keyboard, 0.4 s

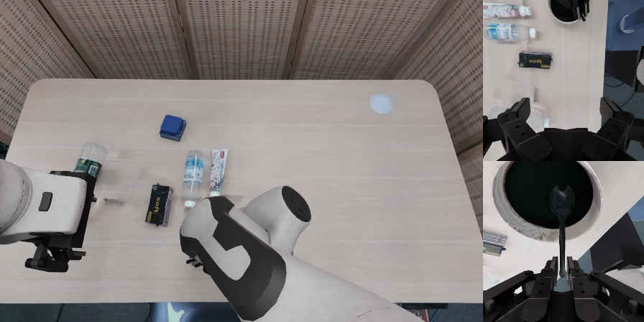R -101 700 33, -59 77 -22, 36 1 -93, 12. L -269 488 76, 1 100 1, -1 1 -100, 85. Camera 808, 0 93 37, 100 0 0

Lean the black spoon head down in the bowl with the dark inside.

R> a1 f7 x9
